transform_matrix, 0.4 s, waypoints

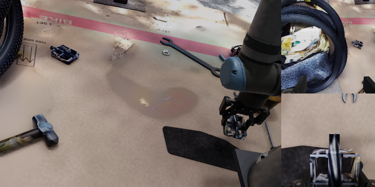R 378 -477 102, 0 0 -100, -13 -99 0, 69. L 368 441 749, 48 -1 -88, -1 -100 0, 87. Camera -237 -61 708, 75 -11 -66, 3 -98 20
right matrix: 0.992 -0.126 0.001 0.378 -0.126 -0.992 -0.001 -0.477 0.001 0.001 -1.000 0.102; gripper: 0.069
left matrix: 0.880 -0.012 0.476 0.368 -0.010 -1.000 -0.006 0.441 0.476 0.000 -0.880 0.749; gripper: 0.087

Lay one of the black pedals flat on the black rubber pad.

right matrix: 0.992 -0.126 0.001 0.340 -0.126 -0.992 -0.001 -0.470 0.001 0.001 -1.000 0.070; gripper: 0.029
